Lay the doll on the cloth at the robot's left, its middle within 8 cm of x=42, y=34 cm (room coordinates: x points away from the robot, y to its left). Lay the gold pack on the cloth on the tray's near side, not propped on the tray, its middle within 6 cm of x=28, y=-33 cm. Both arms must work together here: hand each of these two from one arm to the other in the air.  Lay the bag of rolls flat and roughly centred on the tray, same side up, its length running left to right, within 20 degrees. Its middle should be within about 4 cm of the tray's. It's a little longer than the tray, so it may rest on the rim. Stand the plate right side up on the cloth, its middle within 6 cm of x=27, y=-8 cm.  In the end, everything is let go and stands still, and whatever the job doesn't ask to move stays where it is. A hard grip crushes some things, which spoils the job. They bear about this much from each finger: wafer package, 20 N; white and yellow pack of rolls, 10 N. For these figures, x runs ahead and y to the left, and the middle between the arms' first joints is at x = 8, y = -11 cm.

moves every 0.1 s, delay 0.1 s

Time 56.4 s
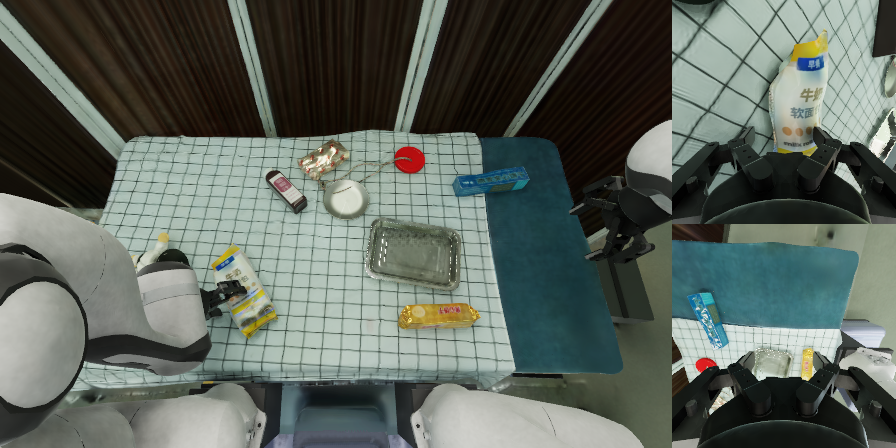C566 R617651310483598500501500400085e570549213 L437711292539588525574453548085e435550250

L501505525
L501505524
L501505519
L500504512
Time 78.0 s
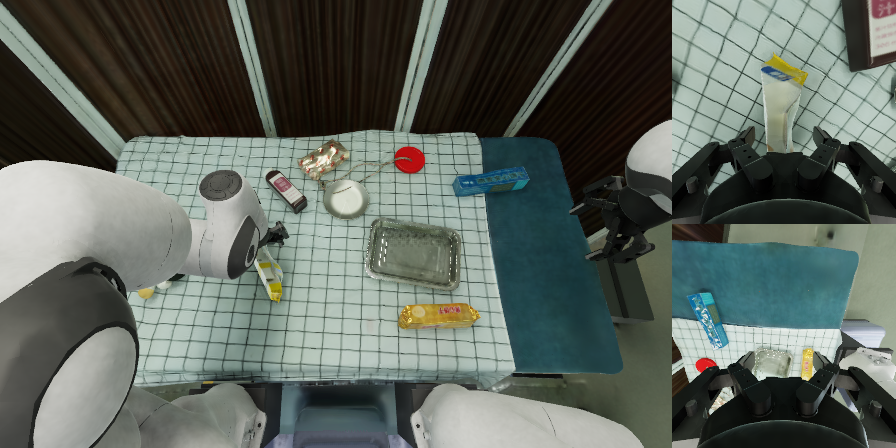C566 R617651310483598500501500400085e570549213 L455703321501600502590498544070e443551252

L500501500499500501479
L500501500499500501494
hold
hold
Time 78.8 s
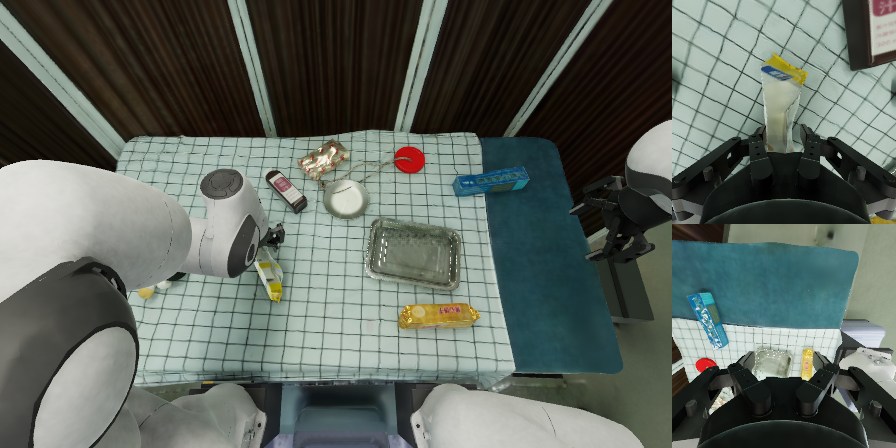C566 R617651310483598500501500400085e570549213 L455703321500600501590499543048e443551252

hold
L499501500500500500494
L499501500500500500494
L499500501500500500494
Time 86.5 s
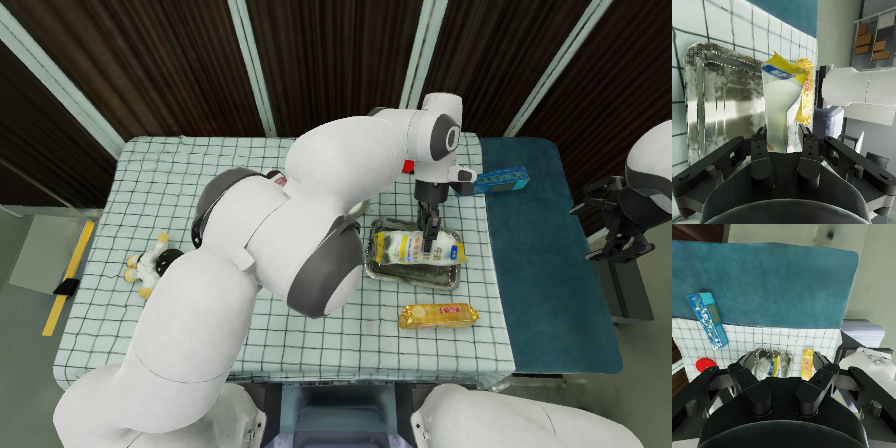C566 R617651310483598500501500400085e570549213 L553691321498570428496428430042e483594287

hold
hold
hold
hold
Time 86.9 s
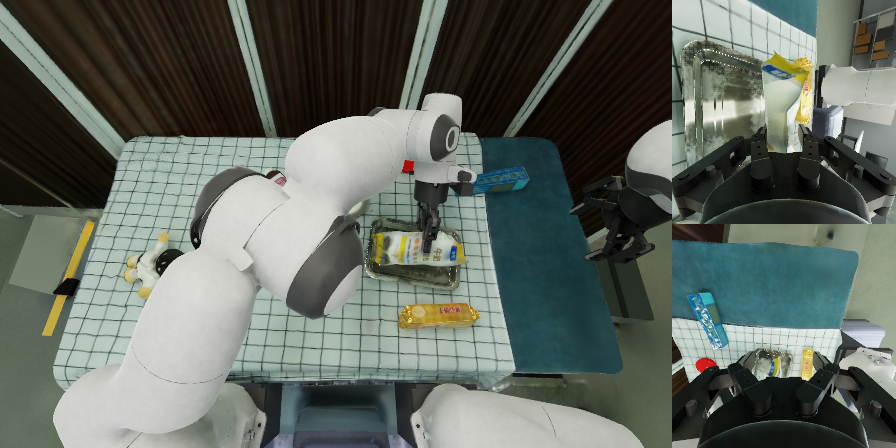C566 R617651310483598500501500400085e570549213 L552691320497570428496428430042e483594287

L501510501
L500518500
L501519501
L501523502
L502524503
L503524503
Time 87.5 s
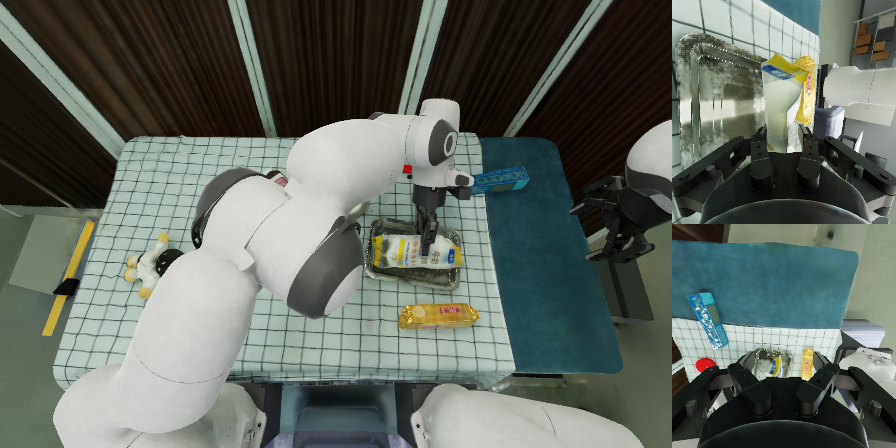C566 R617651310483598500501500400085e570549213 L552695319497569428498428431042e484594287

L503522503
L503518504
L503516504
L503515505
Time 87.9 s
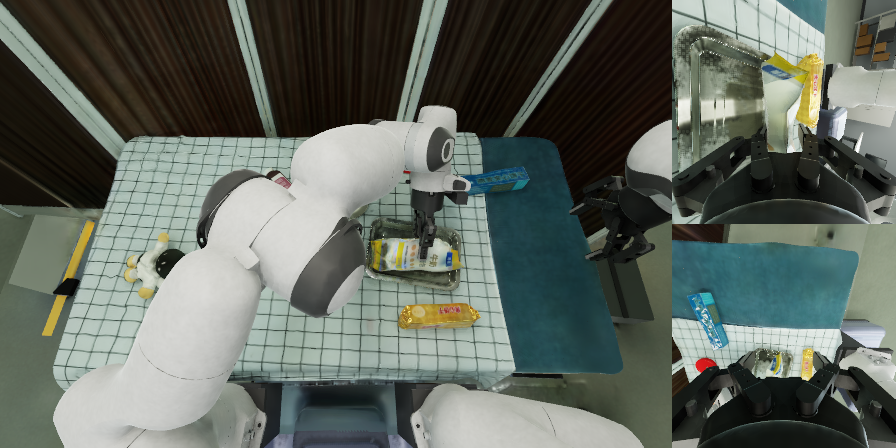C566 R617651310483598500501500400085e570549213 L552698319497569428498428431042e484596288

L503516505
L503518505
L503516505
L503514505
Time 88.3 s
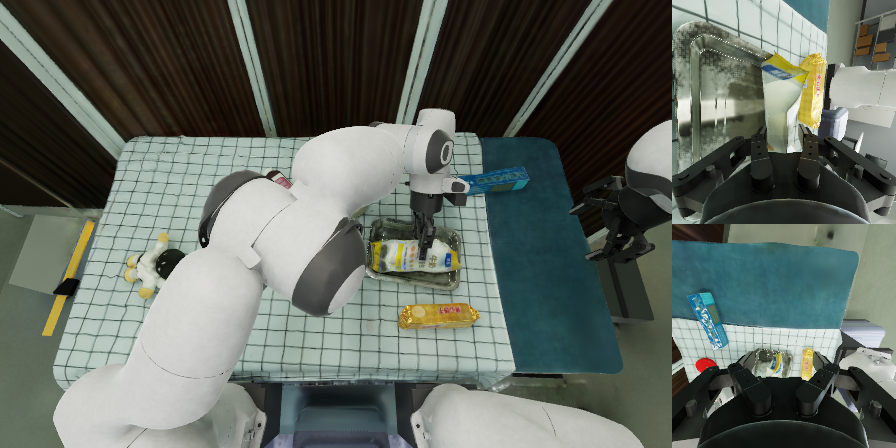C566 R617651310483598500501500400085e570549213 L552700319497569428499428431042e484597288

L503513505
L503513506
L503513506
L503513506
L503512505
L503511505
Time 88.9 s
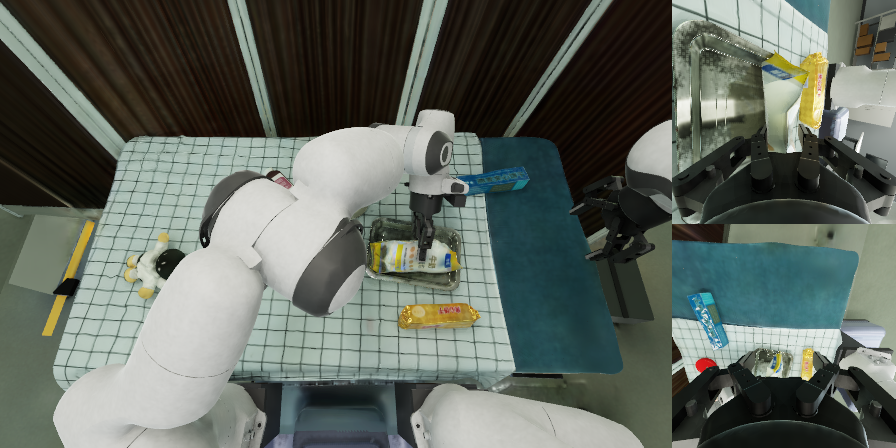C566 R617651310483598500501500400085e570549213 L552701319498570428497428431042e484598288

L503509505
L502507504
L501505502
L500504501
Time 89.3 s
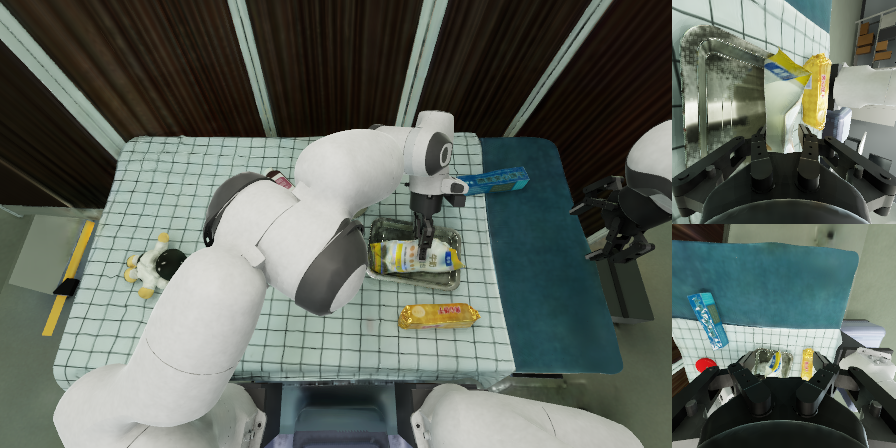C566 R617651310483598500501500400085e570549213 L553703320498570428496428430042e485599289

L500503500
L500502500
L499502500
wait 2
L499501500500501500526
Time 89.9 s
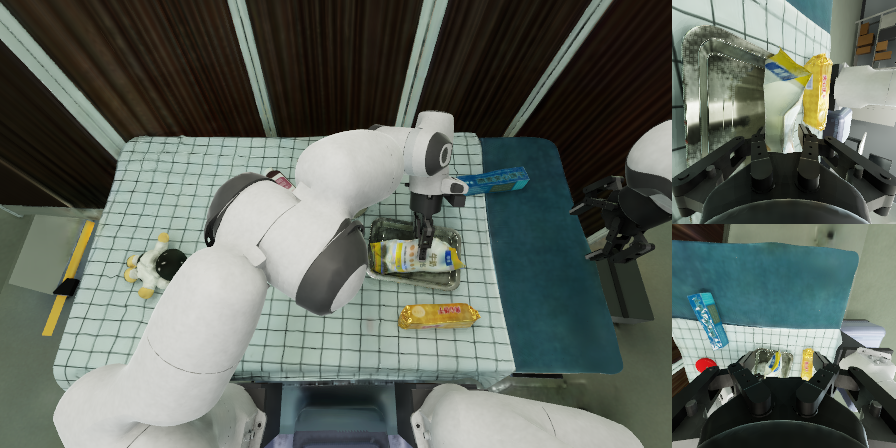C566 R617651310483598500501500400085e570549213 L553703320498570428496428430042e485600289

L499501500500500500526
L500501500500500500526
L501496499499500500513
L501491499
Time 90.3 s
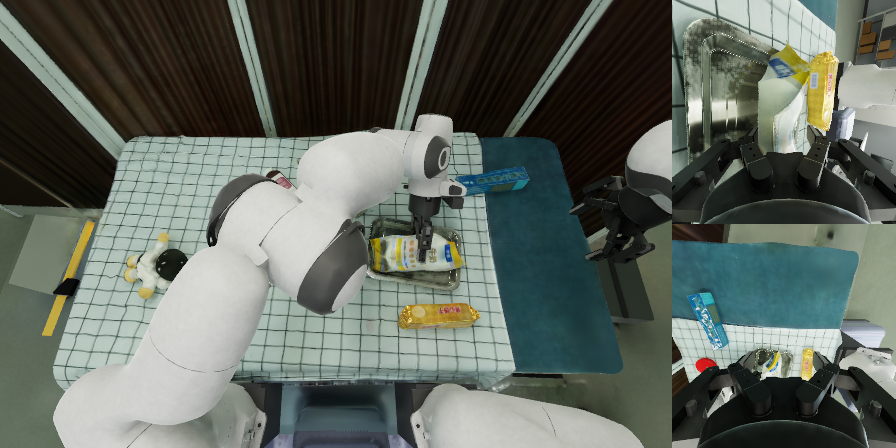C566 R617651310483598500501500400085e570549213 L552706320497570429497429430067e485601289

L502488499
L501489499
L499490498
L498492497
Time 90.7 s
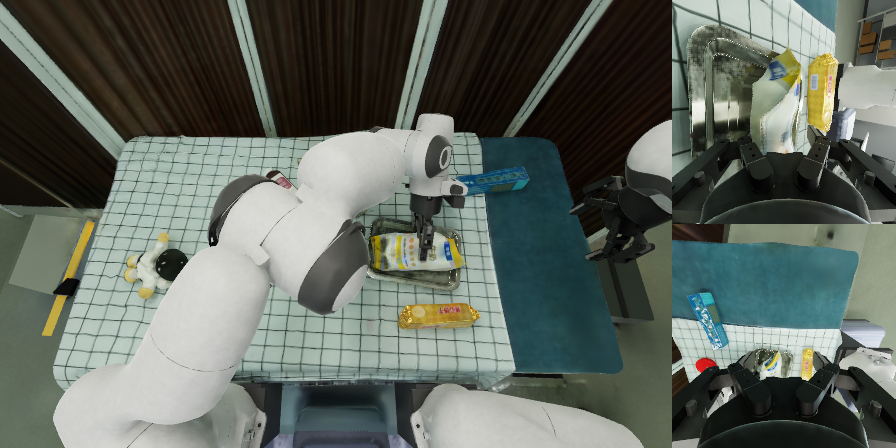C566 R617651310483598500501500400085e570549213 L553705321498571429496429430068e485601289

L497494497
L498497498
L498499498
L498499508502499500500
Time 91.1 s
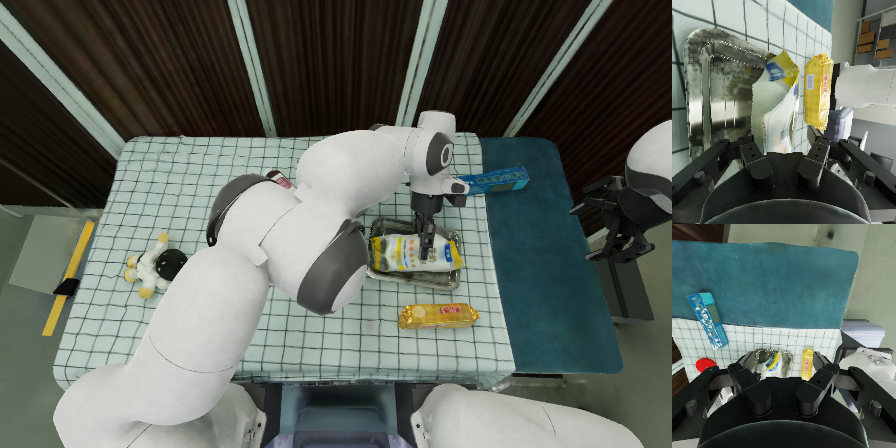C566 R617651310483598500501500400085e570549213 L553703321497570429496429430068e485600289

L499498517505499500500
L499496527508499500500
L501496534510499500500
L502493536511498500500
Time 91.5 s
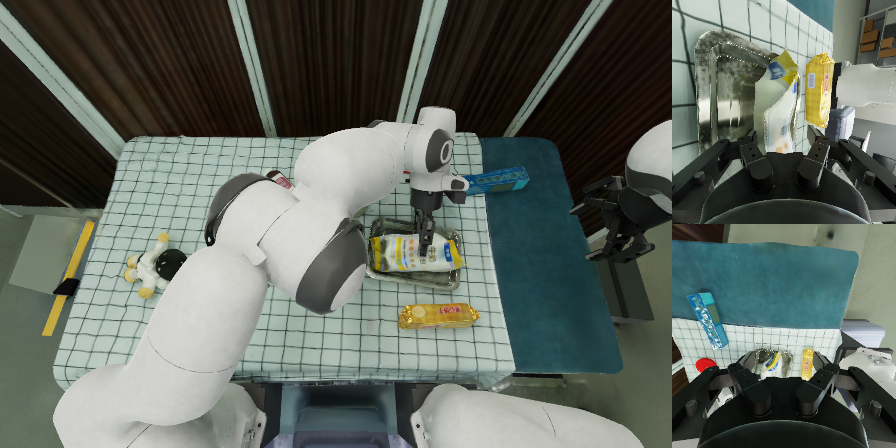C566 R617651310483598500501500400085e570549213 L552701325497573432495432427068e485600289

L503491536511497500500
L503477530511492500500
L503463525511488500500
L496458520510482501483
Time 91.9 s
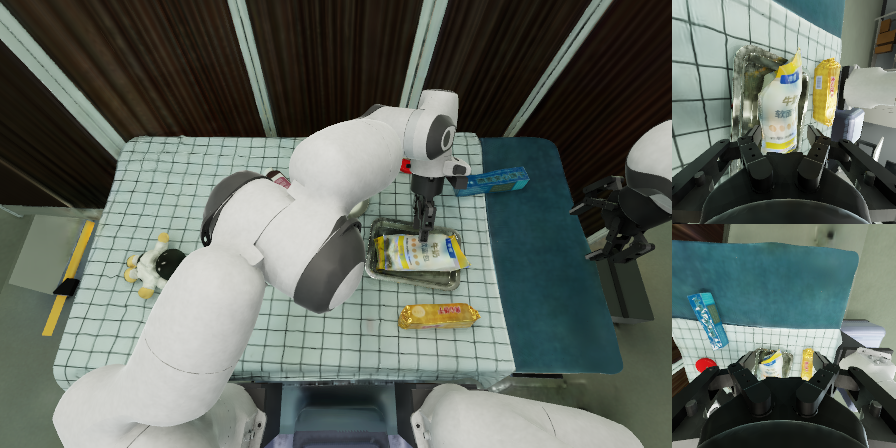C566 R617651310483598500501500400085e570549213 L554695334500579439499439421068e483596288

L488459514508477501483
L478472507506474501483
L472485502503471500500
L468497499502470500500
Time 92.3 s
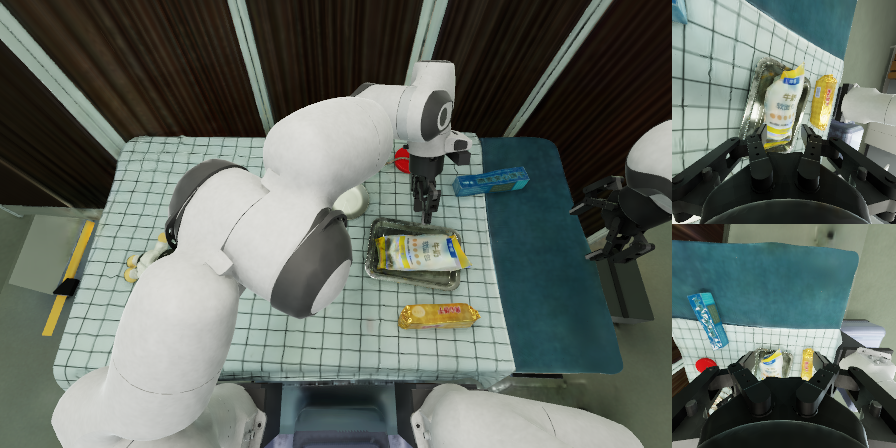C566 R617651310483598500501500400085e570549213 L551684339509584446515445418051e479586285

L466504498501470500500
L466506498501470500500
L468504499501470500500
L469502499502469500500
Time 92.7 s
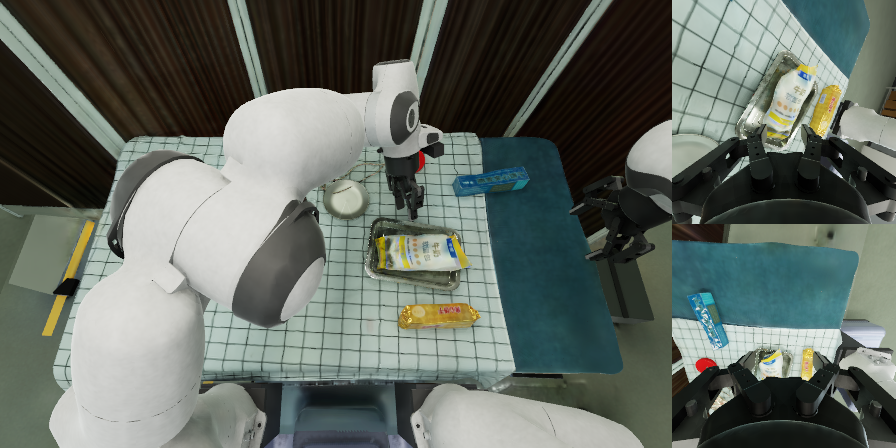C566 R617651310483598500501500400085e570549213 L540684340523585452540447425051e471575280

L469501500502469500500
L468500500502469500500
L468500501502469500500
L467500502502469500500
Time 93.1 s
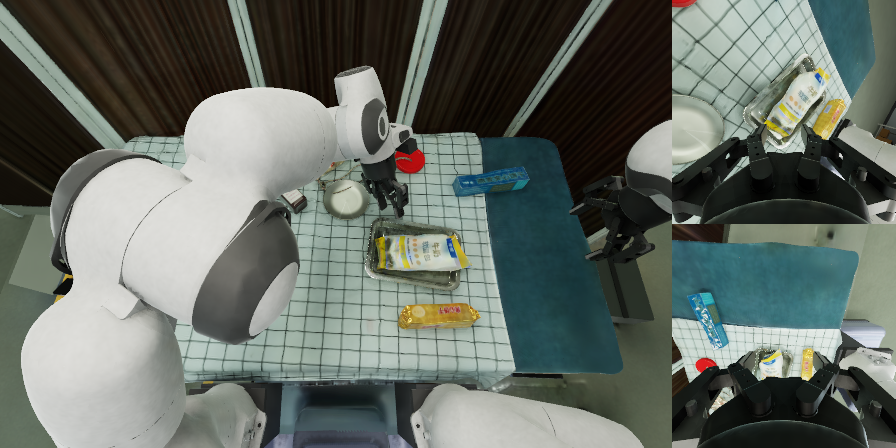C566 R617651310483598500501500400085e570549213 L532684342534586462560449439051e465568275

L467501502503469500500
L467501502503469501500
L467501502502469501500
L468501502502470500500
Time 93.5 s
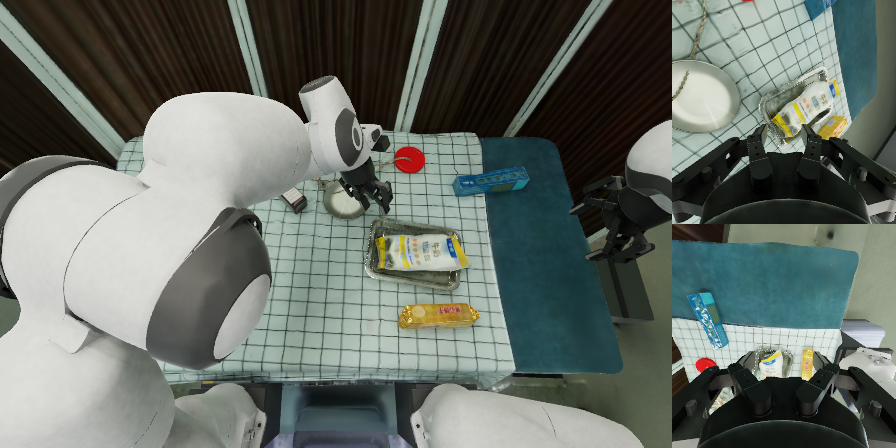C566 R617651310483598500501500400085e570549213 L523685343541587474576451457051e461562270

L468502503502470500500
L468503503502469500500
L469504503502469500500
L469505503502469500500
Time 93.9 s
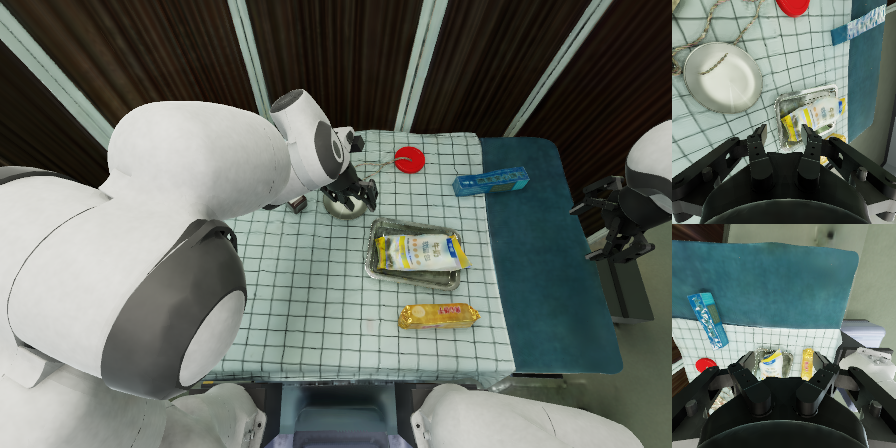C566 R617651310483598500501500400085e570549213 L515686344546588487585452479051e457559265

L469505503502470500500
L470506503502470500500
L470507503501469500500
L470508503501469500500
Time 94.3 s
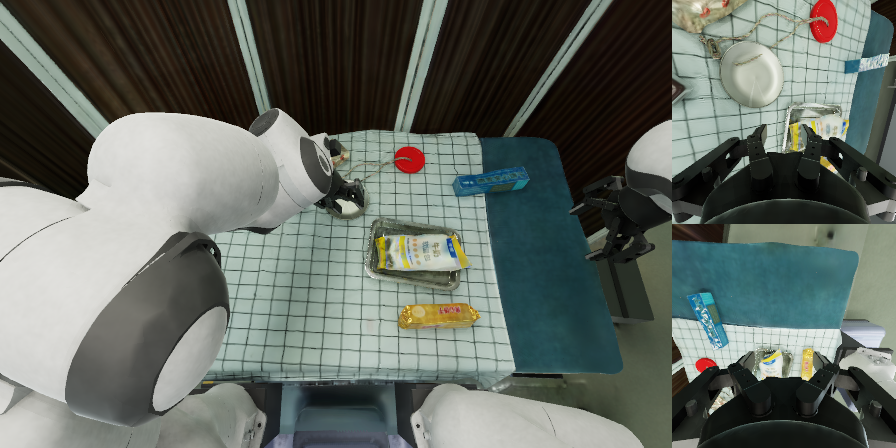C566 R617651310483598500501500400085e570549213 L509688346548588500588452499051e456557263

L471509502501469500500
L473510502501470500500
L474511501501470500500
L476512500501470500500
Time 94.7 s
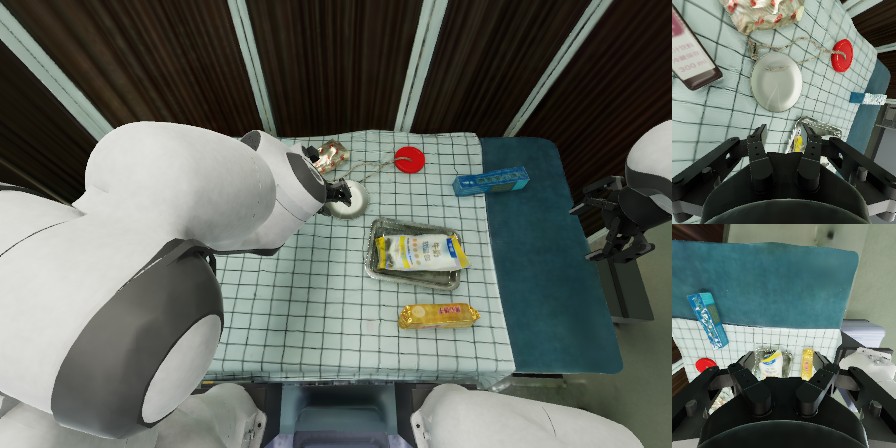C566 R617651310483598500501500400085e570549213 L501691347546587516583451527051e455556261

L477512500501471500500
L481510500501479501500
L482512500501483501500
L482512501501484501500
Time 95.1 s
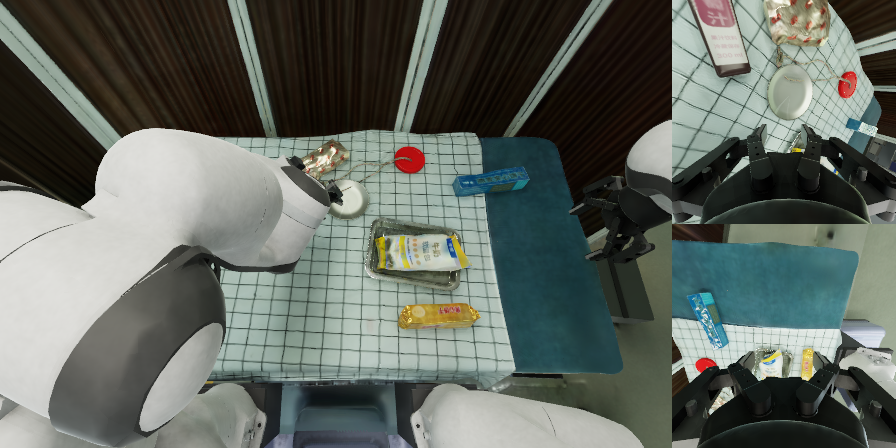C566 R617651310483598500501500400085e570549213 L497693347543586526573450546051e456556261

L482514502501485502500
L483515501501486502500
L485516502501487502500
L486515503501487503500
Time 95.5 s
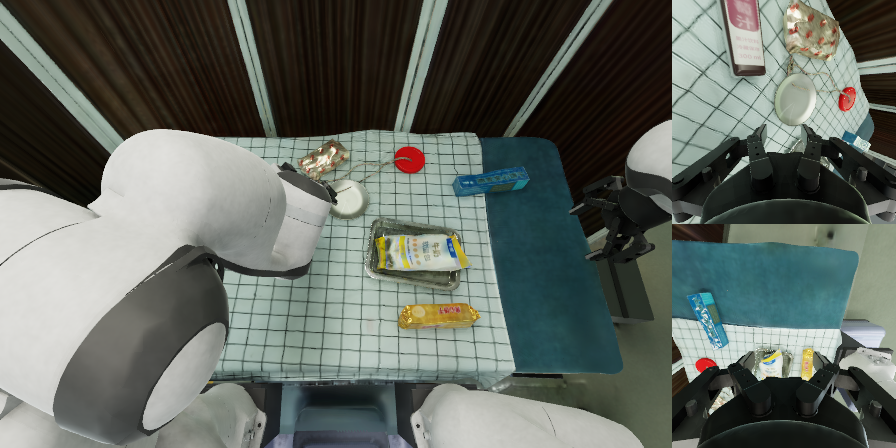C566 R617651310483598500501500400085e570549213 L494694347541586532566448554051e456557262

L486515505500487503500
L489513506500490503500
L492511506500493503500
L494510505501496503500
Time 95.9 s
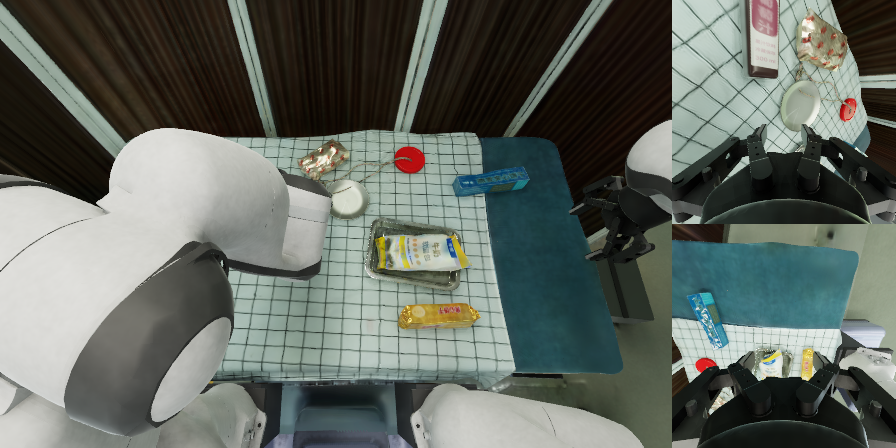C566 R617651310483598500501500400085e570549213 L492696347538585535561448560051e457557263

L494509505501497504500
L494508505501497504500
L494508504500497504500
L496508504500498503500
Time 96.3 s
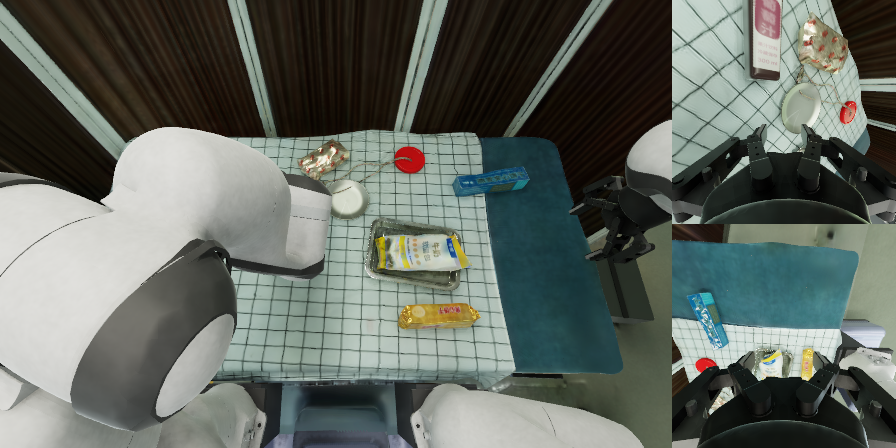C566 R617651310483598500501500400085e570549213 L491697348536586537560448561051e458558264

L498506503
L499504502
L499501501
L499499501
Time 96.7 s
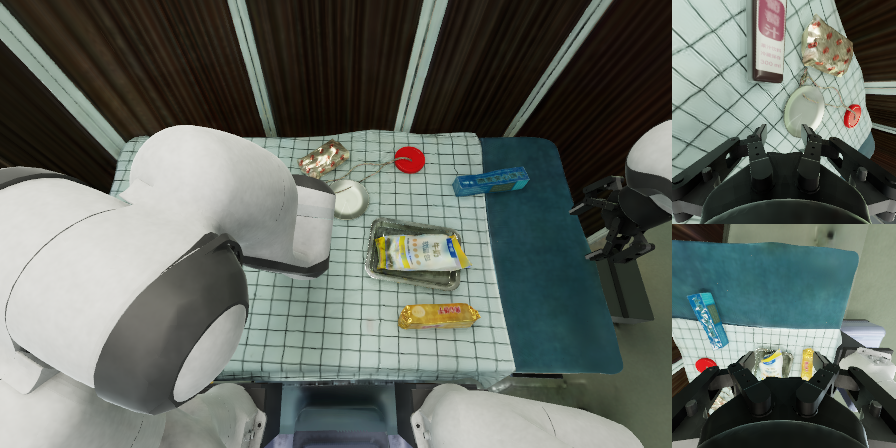C566 R617651310483598500501500400085e570549213 L491699348534587537560450562051e459559265

L499497500
L499497500
L500497499
L500498499
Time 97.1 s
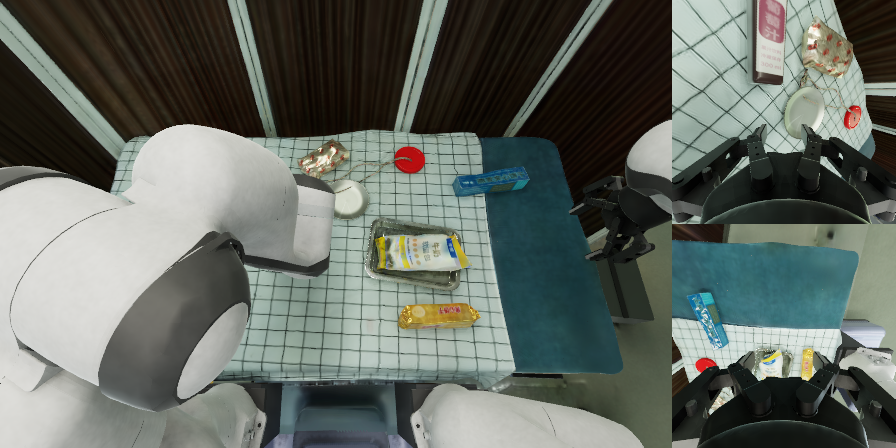C566 R617651310483598500501500400085e570549213 L490699349534587537560450562051e459559265

L500498498
L500498498
L500498498
L500498498
L504506502500500499478
L507514505500500499478
L511523510500500499478
L514532514500501500493
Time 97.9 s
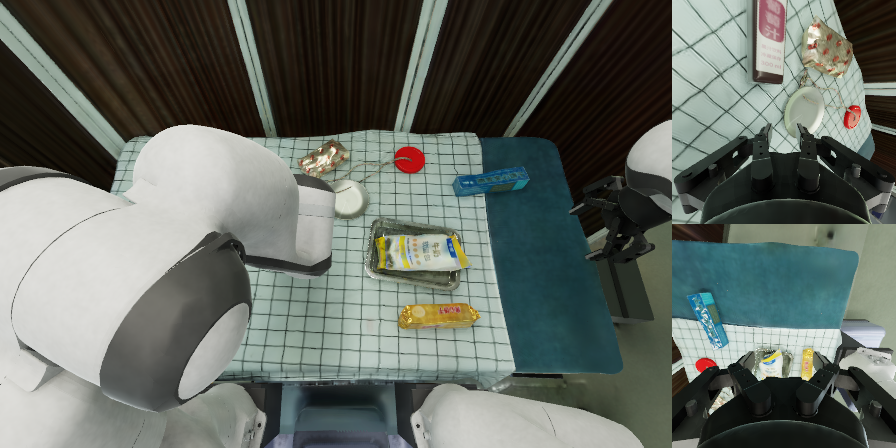C566 R617651310483598500501500400085e570549213 L491700349534586538560449562029e460560267

L515537517
L514538517
L510531515
L508525513
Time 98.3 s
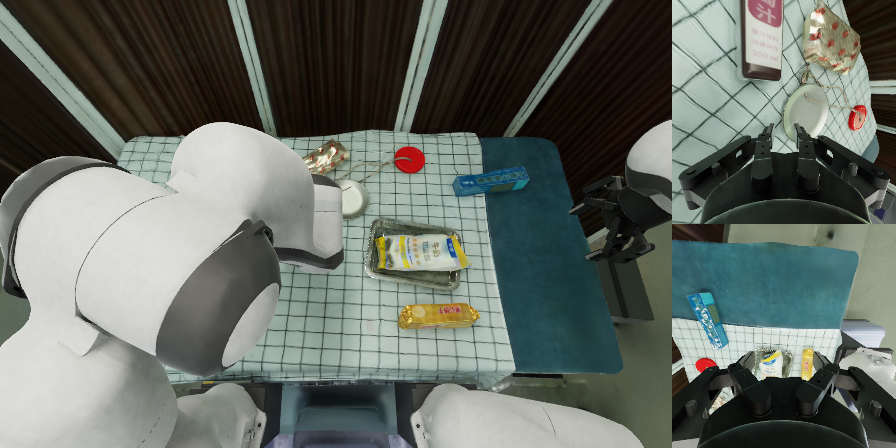C566 R617651310483598500501500400085e570549213 L494706351534586538561449561029e464564271

L508520512
L507517510
L506516508
L506515507
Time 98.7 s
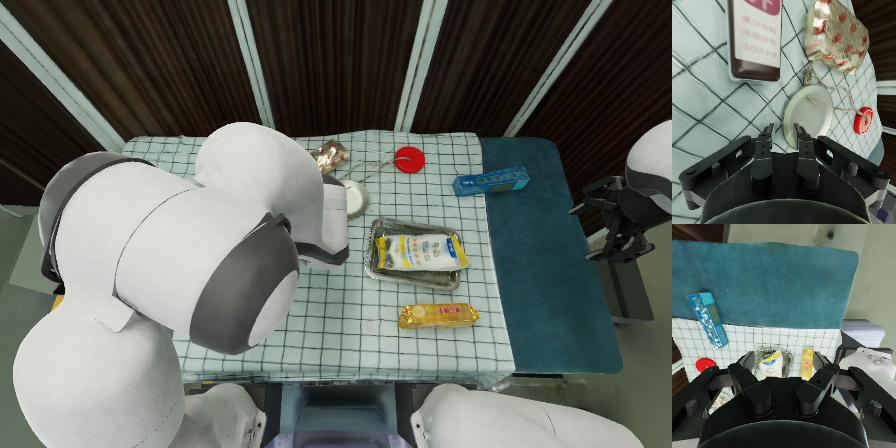C566 R617651310483598500501500400085e570549213 L496711354533586538561450561029e467568275

L506514508
L508512509
L509511511
L508510509
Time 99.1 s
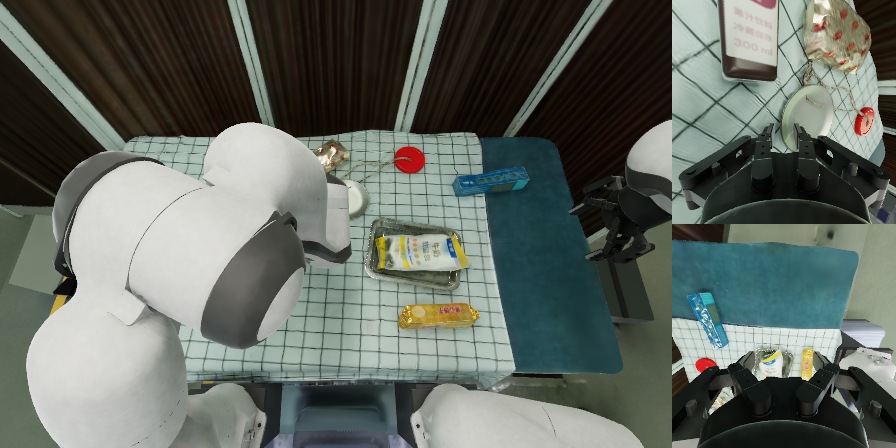C566 R617651310483598500501500400085e570549213 L497712355534586538561449561029e468569276

L506510507
L504510504
L503510503
L503509502
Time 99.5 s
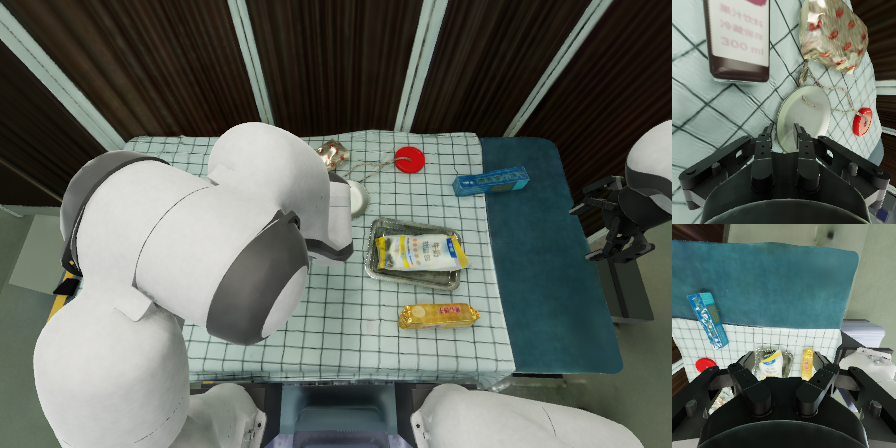C566 R617651310483598500501500400085e570549213 L498712356534586538561449561029e469570276

L503509502
L503508502
L503508502
L503508502
L503508502
L503508502
L503508502
L503508502
L503508502
L503508502
L500508500
L498508498
L496508495
L496508495
L494509493
L493511491
L492511491
L493510491
L493509491
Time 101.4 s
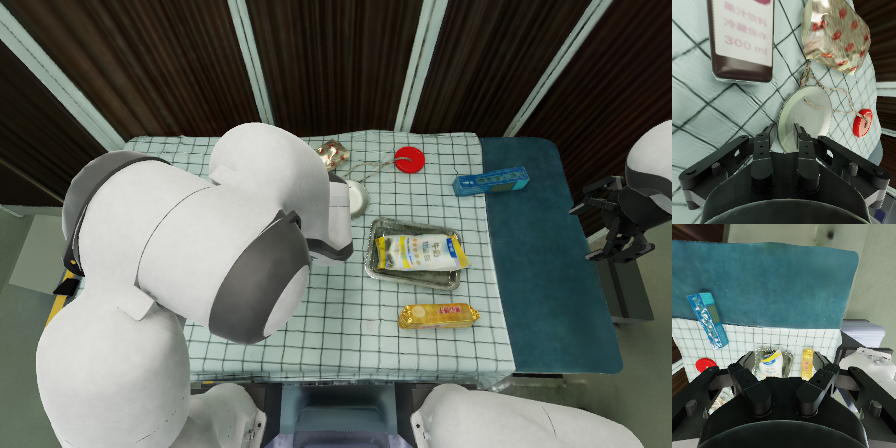C566 R617651310483598500501500400085e570549213 L498713356534586538560449561029e469570276

L494508492
L494508492
L494508492
L494507492
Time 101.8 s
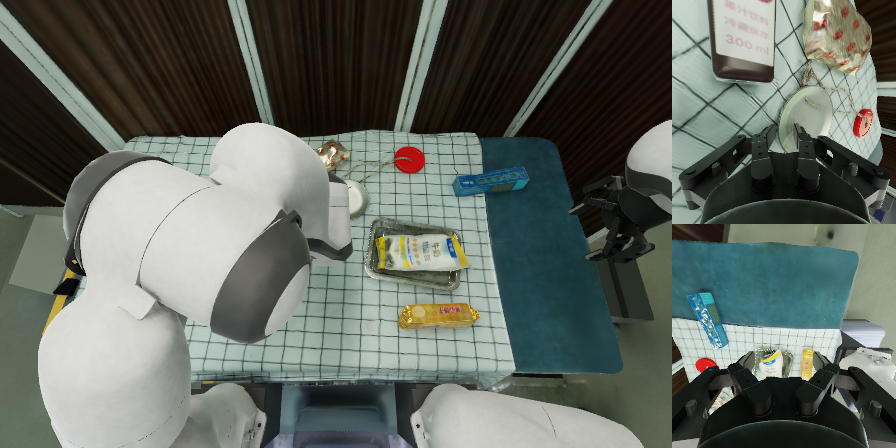C566 R617651310483598500501500400085e570549213 L498713356535586538560448561029e469570277

L494507492
L495505493
L497503495
L500501497
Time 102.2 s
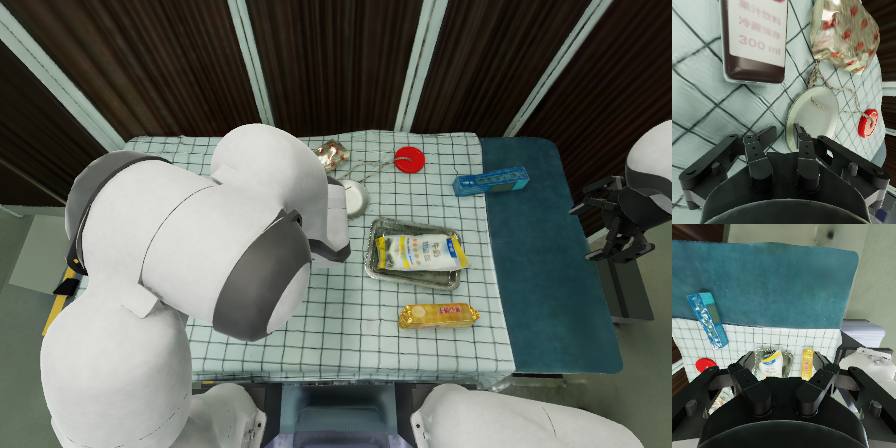C566 R617651310483598500501500400085e570549213 L496715354534586537560450562029e469571277

L501499499
L502498499
L502498499
L502498499
L502498499
L502498499
L502498499
L502498499
L502498500
L501498500
L501498501
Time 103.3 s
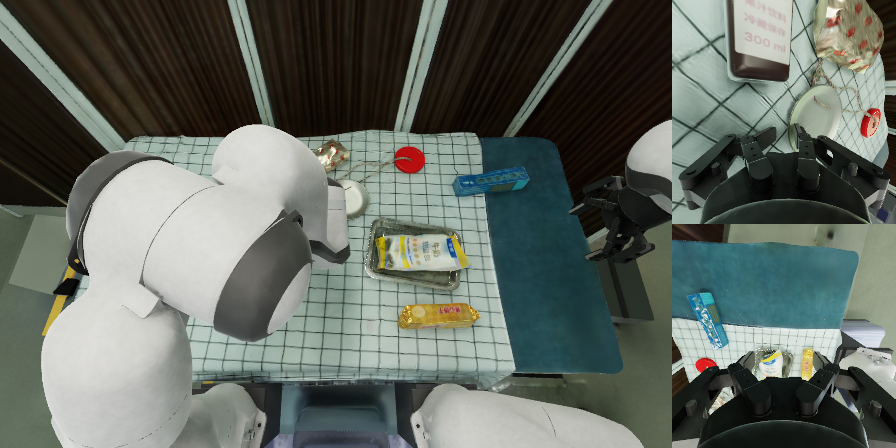C566 R617651310483598500501500400085e570549213 L496715354534586537561450561029e469571277

L501498501
L503497503
L505496506
L506496507
L508496509
L510496511
L510496513
L509497513
L507497512
L505498511
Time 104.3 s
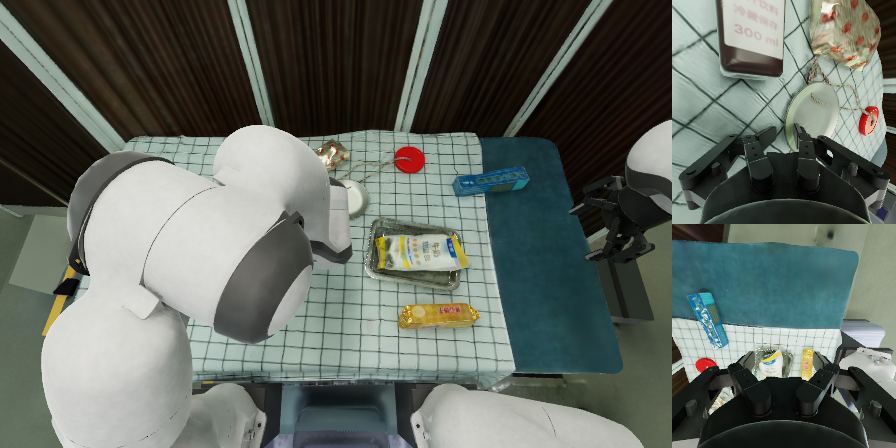C566 R617651310483598500501500400085e570549213 L498715354535586537561449561029e469571277

L504499511
L504499511
L504499511
L503499510
L501501508
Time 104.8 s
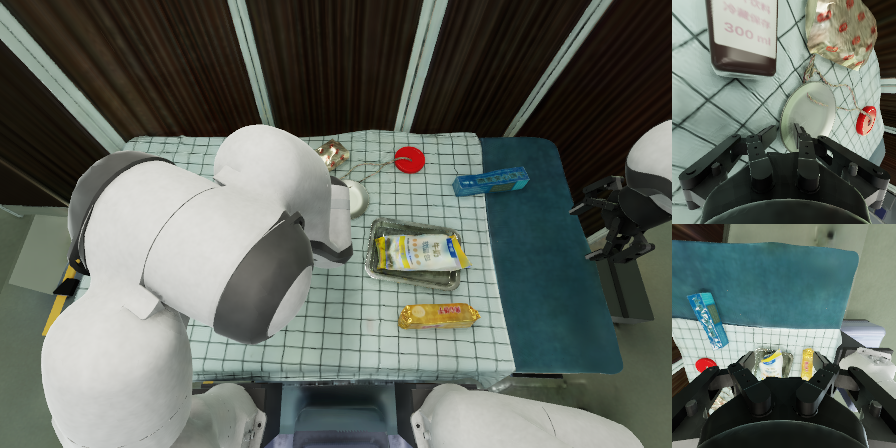C566 R617651310483598500501500400085e570549213 L499714355535586537560449561029e469571277

L499503506
L498503505
L498504505
L498504505
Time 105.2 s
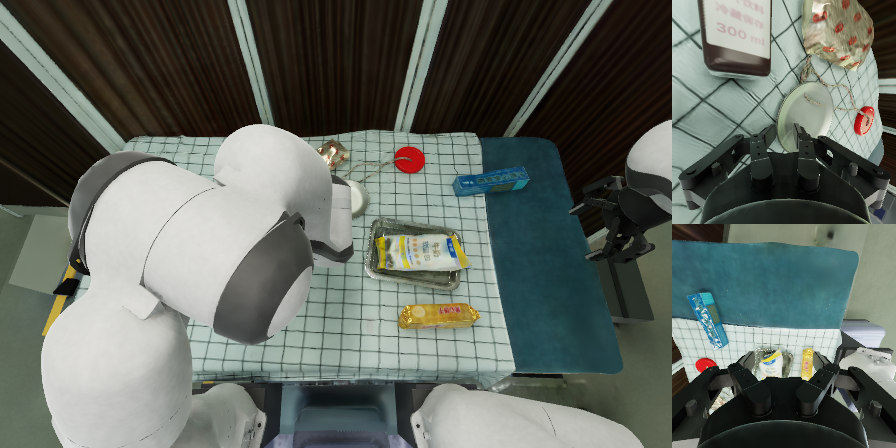C566 R617651310483598500501500400085e570549213 L499713356535586537560449561029e470571277

L498504504
L498504504
L498503503
L498502502
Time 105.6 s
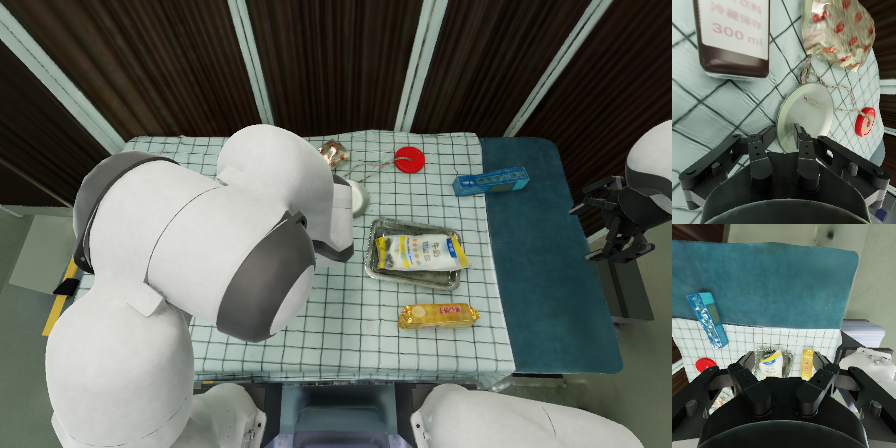C566 R617651310483598500501500400085e570549213 L499714357534586537561449561029e470572277

L498500501
L498499499
L499498499
L499498498
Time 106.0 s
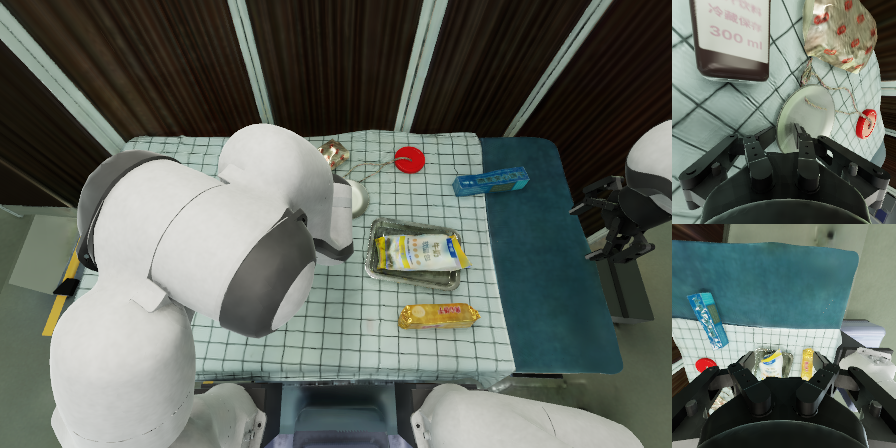C566 R617651310483598500501500400085e570549213 L499715357534586537560449562029e470572278

L499498498
L499498498
L499498498
L499498498
L499498498
L499498498500500500471
L499498498500500500471
L499498498500500500471
L501498498500500499486
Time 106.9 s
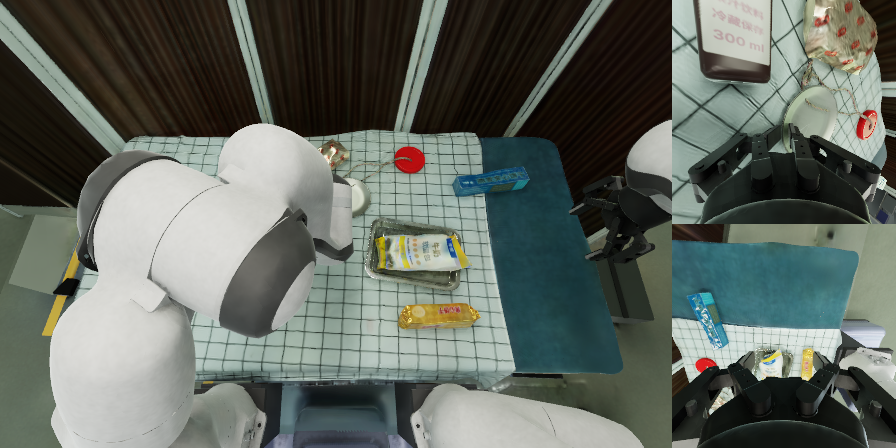C566 R617651310483598500501500400085e570549213 L499714358534586538560450562013e470572278

L501501497499500499488
L500502496499500499488
L500502496499500499488
L500502496
L500502496
L500502496
L500502496
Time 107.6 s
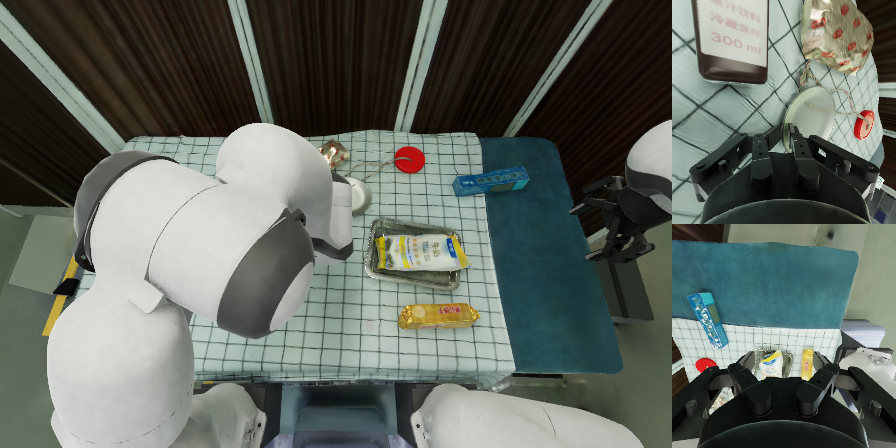C566 R617651310483598500501500400085e570549213 L499714358534586538560449562012e469571278

L500490497
L500478497
L500458498
L500440499
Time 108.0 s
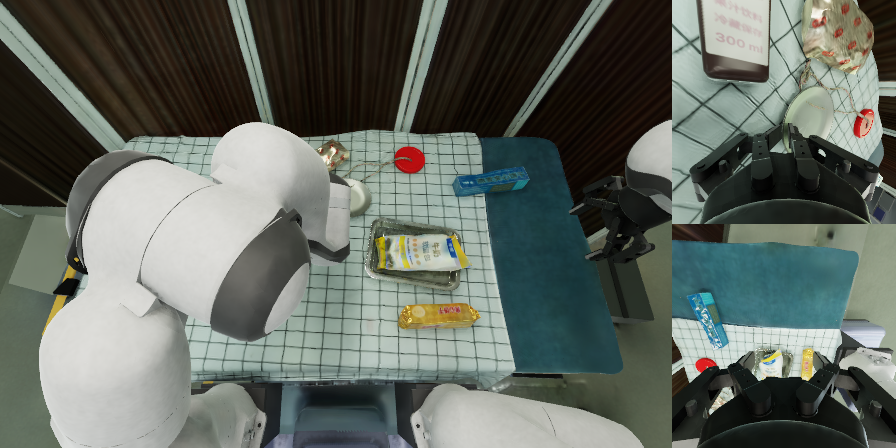C566 R617651310483598500501500400085e570549213 L499711357535587536560450562011e467568275

L493431492
L486428484503499500490
L480440478503499500492
L477453475502499500493
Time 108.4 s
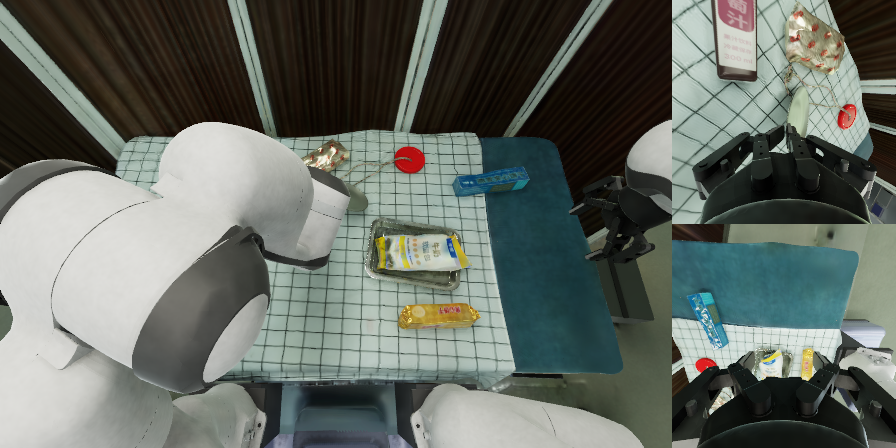C566 R617651310483598500501500400085e570549213 L496695353535587535561451563007e460560266

L484469484502499500493
L492479494503499500493
L498486503503499499493
L502489508503499499493
